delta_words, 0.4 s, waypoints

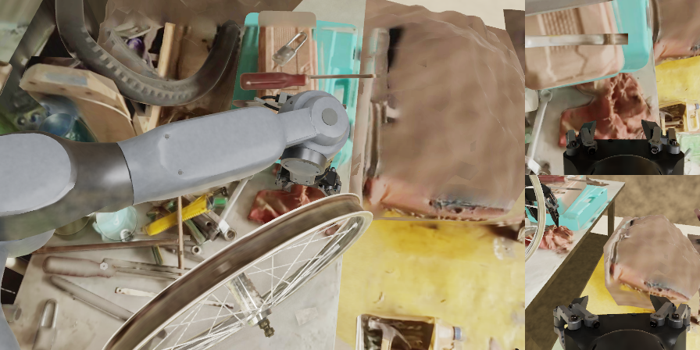R 341 778 46, -10 61 79, 99 -3 14, 90. L 85 842 337, 9 99 9, 97 -6 -23, 67. Camera 911, 0 91 41, 100 0 0

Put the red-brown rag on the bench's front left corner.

L right 2 down 31 away 1 ccw 1 open 1
